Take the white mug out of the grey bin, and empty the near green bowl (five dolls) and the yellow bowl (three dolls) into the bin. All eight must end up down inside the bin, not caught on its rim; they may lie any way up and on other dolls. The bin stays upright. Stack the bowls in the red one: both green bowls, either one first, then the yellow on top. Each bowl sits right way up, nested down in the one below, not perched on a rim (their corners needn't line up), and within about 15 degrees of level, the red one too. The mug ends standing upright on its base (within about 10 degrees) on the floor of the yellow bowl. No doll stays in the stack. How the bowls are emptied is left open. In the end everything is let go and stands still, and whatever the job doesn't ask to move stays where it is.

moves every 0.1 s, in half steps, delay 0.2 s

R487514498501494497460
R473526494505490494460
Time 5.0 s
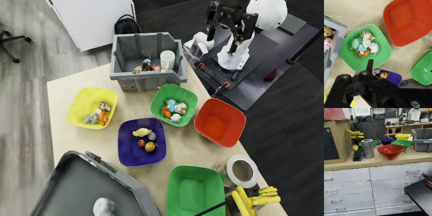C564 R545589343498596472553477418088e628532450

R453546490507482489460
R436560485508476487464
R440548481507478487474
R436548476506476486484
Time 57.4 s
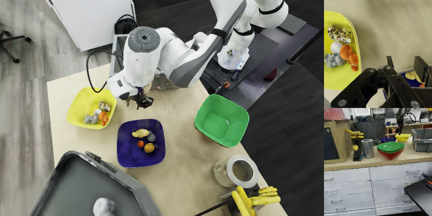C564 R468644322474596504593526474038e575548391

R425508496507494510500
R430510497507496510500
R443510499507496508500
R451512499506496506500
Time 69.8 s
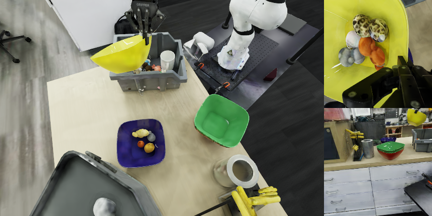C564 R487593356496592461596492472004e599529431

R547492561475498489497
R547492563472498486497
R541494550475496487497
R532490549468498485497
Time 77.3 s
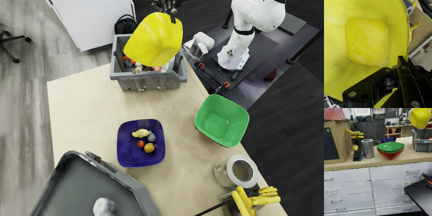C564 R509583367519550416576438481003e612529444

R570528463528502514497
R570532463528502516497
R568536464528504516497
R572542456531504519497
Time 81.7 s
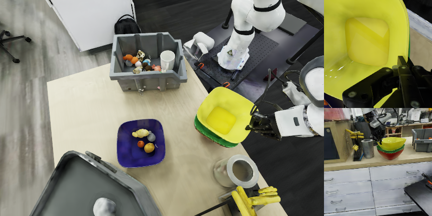C564 R583642297474594521575534443003e587540396

R500524500504488511497
R500522500503486510497
R501524502503486510497
R501526502503486510497
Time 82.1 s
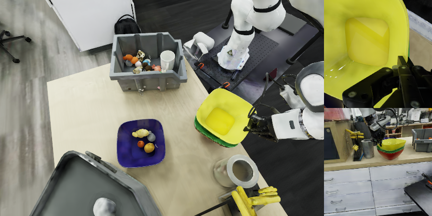C564 R583646297473594522575535443003e585541394

R501524502503486510497
R503520501503486510497
R503516501501486510497
R503514501501488510497
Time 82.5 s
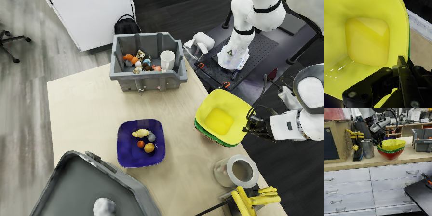C564 R582647297473594523575535444003e585542393

R503512501501488508497
R504512501501486508497
R504512501501486508497
R504512501501486508497
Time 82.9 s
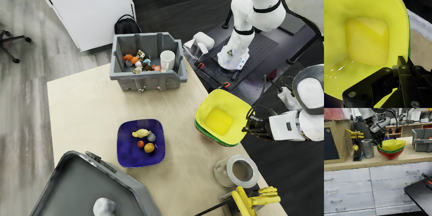C564 R582648297473593523575535444003e585542393

R504512501501486508497
R504512501501486508497
R504512501501486508497
R503512501501488508497
R501510504502490506497
R497504503501494504497
R494498502
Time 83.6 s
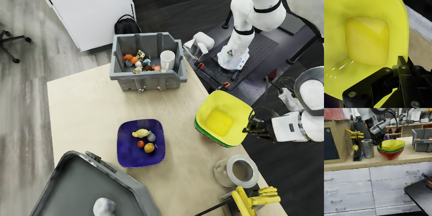C564 R583649296470593522576537446003e586542392

R492498502
R492498502
R494496502
R494496502
R497496503
R497496503
R497496503
R497496503
R497496503
R497496503
R495496504
R494496502
R496496501
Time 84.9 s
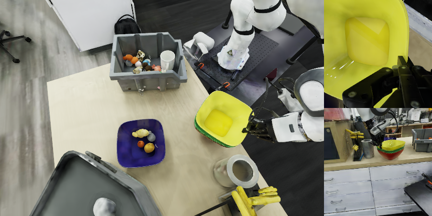C564 R583650297469593522576538447003e586542392

R496496501
R496496501
R497496503
R497496503501498502535
R497496503501498502535
R497498503501500502532
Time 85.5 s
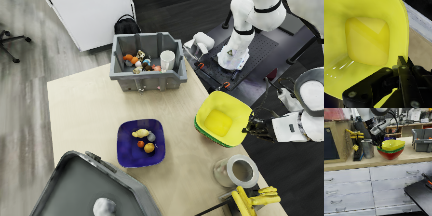C564 R583650297469592522576538448003e586542392

R499498503500500500522
R499500503500500500513
hold
hold
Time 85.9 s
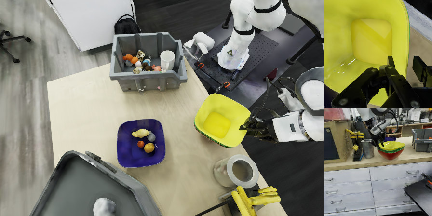C564 R583649297468592522576539448036e586542392

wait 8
R504488499
R508476498
R508452499500498494500
R509430501503498489500
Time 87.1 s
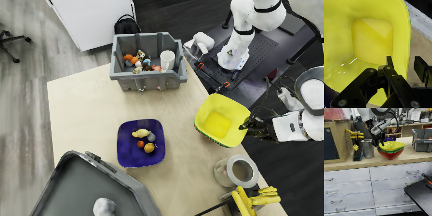C564 R582649297468592521576539448038e587541393

R499412517503496484500
R485402532504494480500
R469414554506494479500
R455430571507494481500
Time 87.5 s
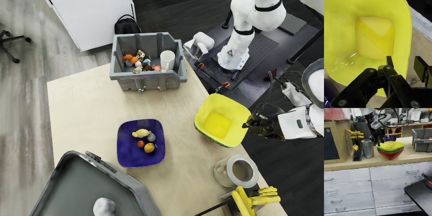C564 R583641297471593520579535450038e590539396

R457452575505496484500
R455472582507496487500
R455484582503496491500
R451492585501496491500
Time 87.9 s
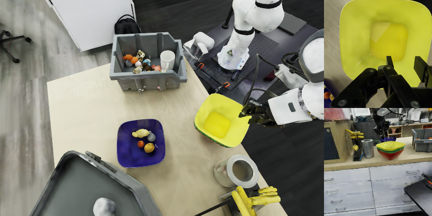C564 R575631304479596521584529454038e596533406

R464496566500498494500
R459494568501498496500
R457494568501498496500
R450496575502498493500
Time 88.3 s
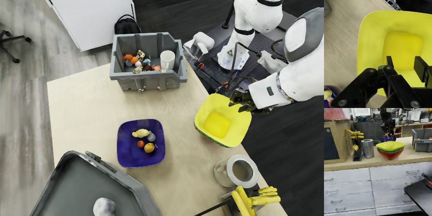C564 R568629314483596521586525456038e606530412

R462498558500500494500
R461498561500498494500
R459500563499498492500
R453500571501498491500
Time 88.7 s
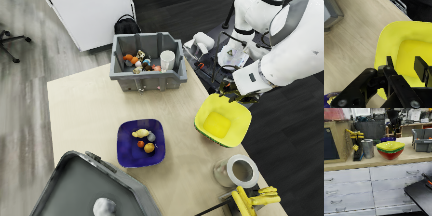C564 R560628324484596522587524457038e613529416

R464502558499498492500
R464502558499498492500
R462502558501498489500
R454502567501498489500
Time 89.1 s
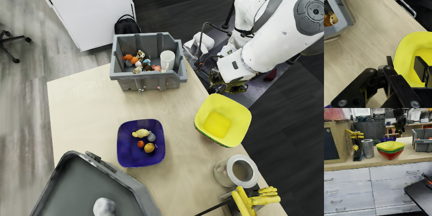C564 R552627333486597522588522459038e617529419

R464502553501498491500
R463504556501498489500
R464504558501498489500
R456504566501498489500
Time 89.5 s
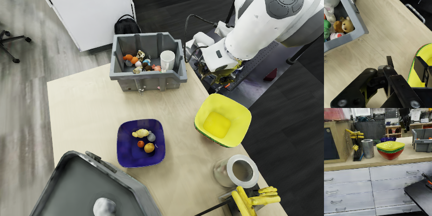C564 R545626342489597522590520460038e619529421

R466504553501500489500
R464504553501500489500
R463504556501498489500
R455504565501498489500
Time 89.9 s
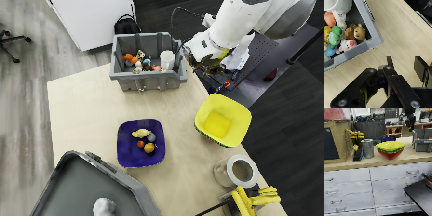C564 R537626351491597522591517461038e620529423

R466504553501498489500
R463504554503498489500
R459504557503498489500
R452504566505498488500
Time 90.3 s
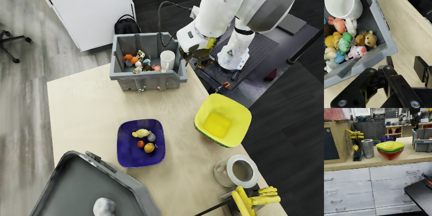C564 R531625359494597522591514462038e620529424

R463504556505498490500
R458504559507498489500
R455506563507496489500
R447506569509496489500
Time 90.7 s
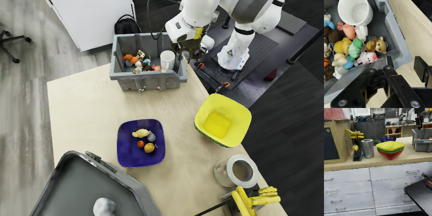C564 R523624368497598520592511463038e618529425

R457506556507496489500
R453512557508498487500
R447516557508496487500
R440518561508496487500
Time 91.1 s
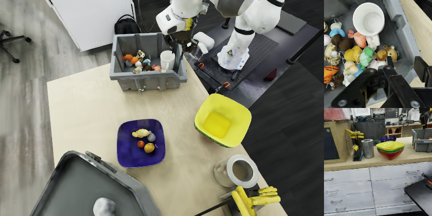C564 R517624377498598521593509465038e617528425

R436530564508496485500
R434542563506496486500
R437548558506496486500
R442556548505498488500
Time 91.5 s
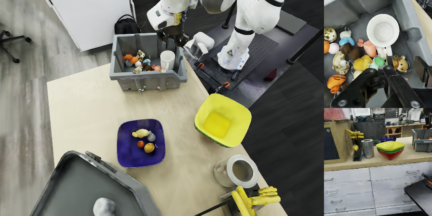C564 R511626386501598522594507466038e613528426

R448556535505498490500
R456552527504498492500
R462546518505498494500
R468534512505498494500
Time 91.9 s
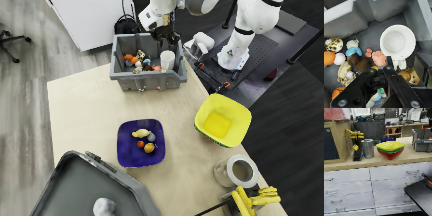C564 R504633396505597522594503467038e605528425

R472530511505498494500
R473526508505498494500
R473526508505498494500
R473526508505498494500
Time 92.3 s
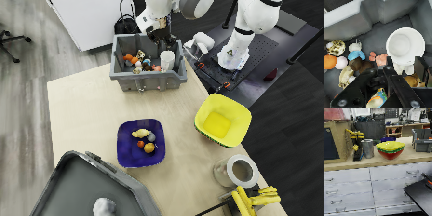C564 R501637398506597523595502468038e601529425

R475526508
R475528508
R477524507
R480520504
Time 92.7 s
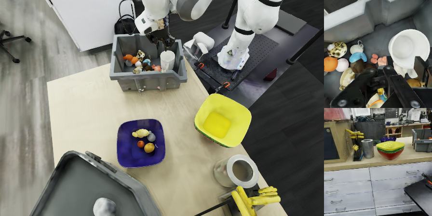C564 R500639400507597523595501468038e599529425

R482516502
R483512499
R483512499
R485512499
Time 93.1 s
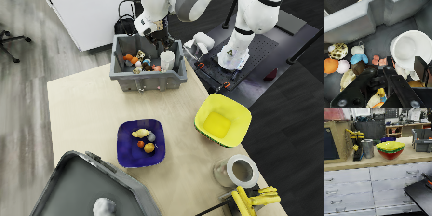C564 R499640401507597523595501468038e597529425

R485512499
R485512499
R485512499
R485512499
R485512499
R487512498
R491508499
R496504499
hold
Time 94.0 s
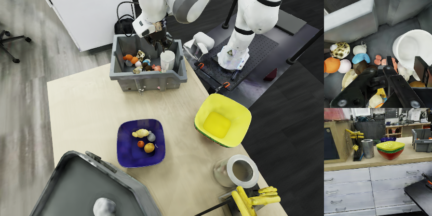C564 R498641401507597524595500469038e595530425

R504494501
R508492499
R509492501
R509494501
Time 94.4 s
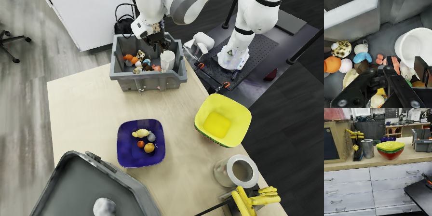C564 R496642400508597524595500469038e593530425

R509494503
R509494503
R509494503
R509494503
R509494503
R508494504
R507494502
R505494503
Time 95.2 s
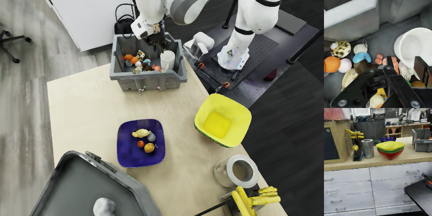C564 R496642400509597524595499470038e593530425

R504496501
R503496501
hold
hold
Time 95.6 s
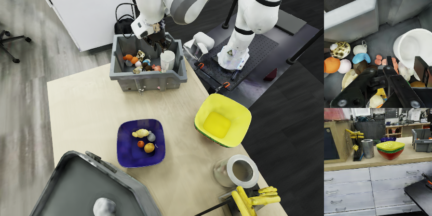C564 R497642400509597525595499469038e593530425

R504514505
R505528509
R507548515
R507562517
R504560513
R503558510
R501550508
